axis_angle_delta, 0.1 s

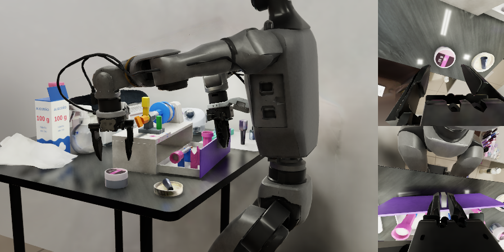R 132 -12 63, -21 7 -97, -14 99 10, 15. L 282 251 71, -3 -5 -100, -92 -39 5, 59. Camera -322 1008 340, 47 -86 -21, -88 -48 1

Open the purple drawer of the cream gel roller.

right position: -0.2 -0.1 0.8; rotation: -0.21 0.82 0.54 0.7; gripper: 2.8
left position: -0.8 -3.0 1.8; rotation: -0.61 -0.78 0.12 16.0; gripper: 2.8
